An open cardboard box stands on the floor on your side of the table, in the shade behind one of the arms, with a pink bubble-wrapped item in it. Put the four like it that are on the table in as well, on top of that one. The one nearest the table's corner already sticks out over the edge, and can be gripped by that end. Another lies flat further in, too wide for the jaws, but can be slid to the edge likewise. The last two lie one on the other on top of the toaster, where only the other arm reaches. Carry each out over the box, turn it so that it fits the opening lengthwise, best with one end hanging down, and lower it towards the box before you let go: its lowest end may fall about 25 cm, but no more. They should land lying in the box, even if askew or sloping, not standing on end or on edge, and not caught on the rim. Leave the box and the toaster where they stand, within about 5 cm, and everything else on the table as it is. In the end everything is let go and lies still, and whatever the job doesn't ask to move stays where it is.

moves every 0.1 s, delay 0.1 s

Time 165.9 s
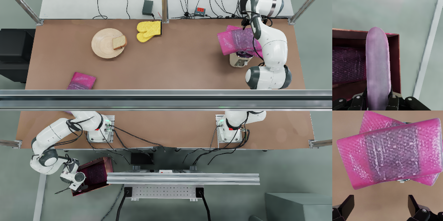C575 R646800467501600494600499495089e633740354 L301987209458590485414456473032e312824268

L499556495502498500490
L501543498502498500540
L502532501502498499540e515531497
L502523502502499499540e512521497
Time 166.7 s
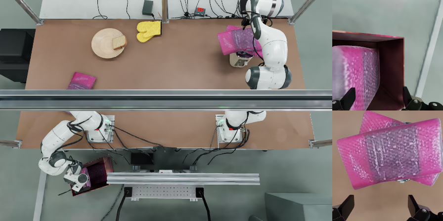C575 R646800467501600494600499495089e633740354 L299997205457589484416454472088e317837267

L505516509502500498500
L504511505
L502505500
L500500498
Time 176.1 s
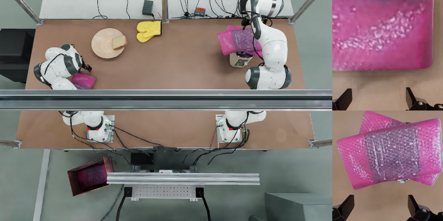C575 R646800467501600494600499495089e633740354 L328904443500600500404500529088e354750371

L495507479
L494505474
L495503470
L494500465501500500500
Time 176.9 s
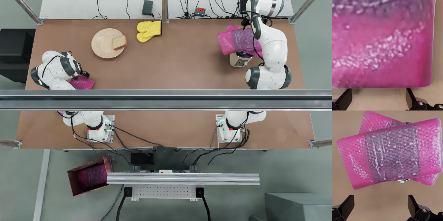C575 R646800467501600494600499495089e633740354 L323906428499600500405499531089e352747367

L490498453
L490499453
L490499453
L489500453
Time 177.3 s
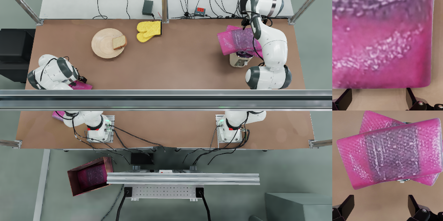C575 R646800467501600494600499495089e633740354 L319906417500600500405500531089e351745361

L488500453500497500500
L486500453500497500500
L485500453500496500500
L485500453500496499500
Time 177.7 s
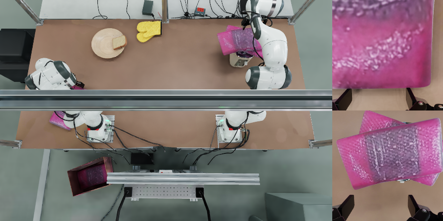C575 R646800467501600494600499495089e633740354 L314906406499600501405499530089e349743357

L484500453500495499500
L484500453500495499500
L484500454500494500500
L484499454500494500500
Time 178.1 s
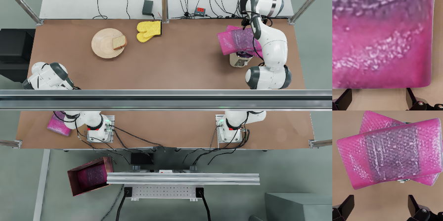C575 R646800467501600494600499495089e633740354 L308906394500600501404500527089e347742352

L484499455499494500500
L484499455499493499500
L484500455500493499500
L483500456500492500500
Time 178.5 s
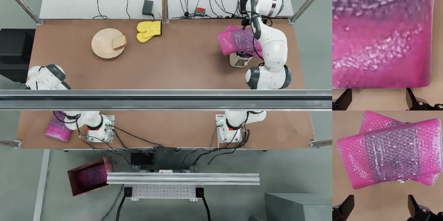C575 R646800467501600494600499495089e633740354 L303906383500600500402500521089e346741348

L483499456500492500500
L484499456500491500500
L484499456500491500500
L484500456500490500500
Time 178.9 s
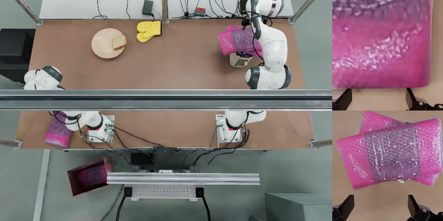C575 R646800467501600494600499495089e633740354 L297906372500600500401500514089e344740345

L484499457500490500500
L484500457500490500500
L484500457500489500500
L485500457500489500500
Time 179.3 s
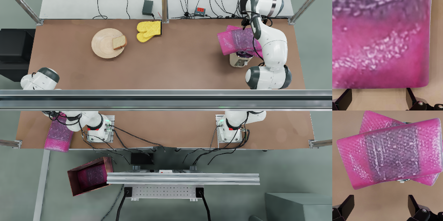C575 R646800467501600494600499495089e633740354 L292906363500600500400500507089e342740342

L485500457500489500500
L485500458500489500500
L485500460500488499500e495501495
L486500463500489499500e495502497
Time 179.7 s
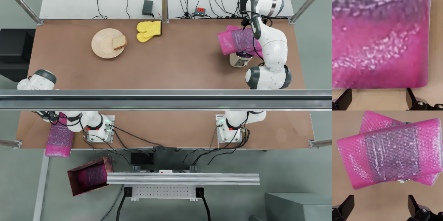C575 R646800467501600494600499495089e633740354 L287906351499600500400499497089e340740338

L486500466500490499500
L491501479500493499500
L494502488500495499500
L497503494500497498500
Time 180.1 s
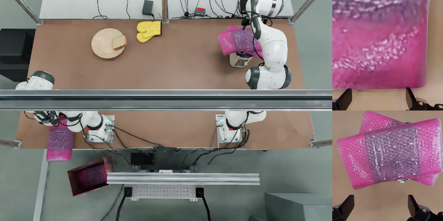C575 R646800467501600494600499495089e633740354 L284905343498600500401498489089e340740337

L498503496
L497492496
L496481496
L491471492500501497500
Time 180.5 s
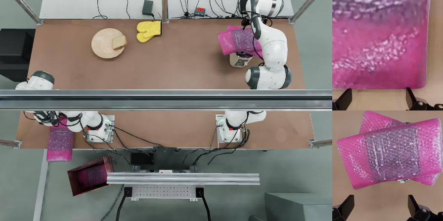C575 R646800467501600494600499495089e633740354 L283904341500600500401500488089e341740335

L487461490501502497500
L479459478503505495500
L472460465505507494500
L467466446506512492500
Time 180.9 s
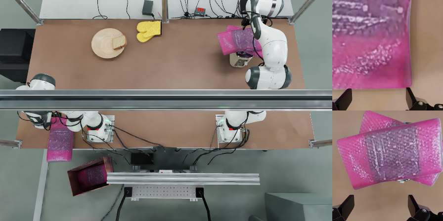C575 R646800467501600494600499495089e633740354 L279896337504600501400504492089e346738330

L464472429506516492500
L467479418508518493500
L470485413509520494500
L477493409509521496500
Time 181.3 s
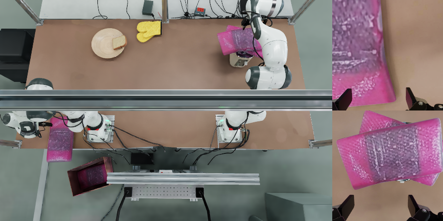C575 R646800467501600494600499495089e633740354 L270885314511599510401510513089e345738324

L481498408509522497500
L489503408511522499500
L496505409513523501500
L504505410516523504500
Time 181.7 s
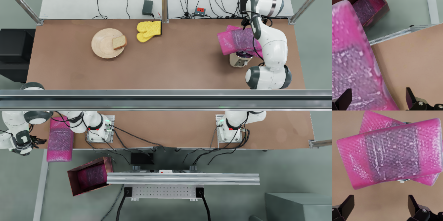C575 R646800467501600494600499495089e633740354 L267883290514597518406507534089e338740320

L510504412518523507500
L516504419519523510500
L519504425520523513500
L522507437521522516500
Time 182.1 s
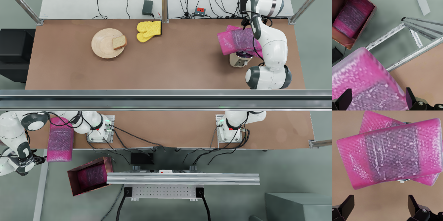C575 R646800467501600494600499495089e633740354 L273883264511594533417490556089e330746311

L524511446522521518500
L526514456522519520500
L527517463521518522500
L527517470520517523500
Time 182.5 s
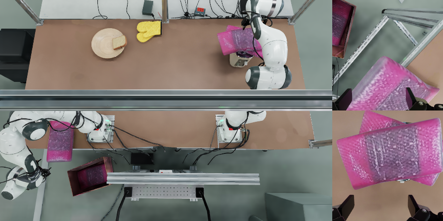C575 R646800467501600494600499495089e633740354 L285883246500584554439457567089e327753296

L526517475520516524500e492539449
L525515480518514524500
L523514482517513524500
L521514486515511522500
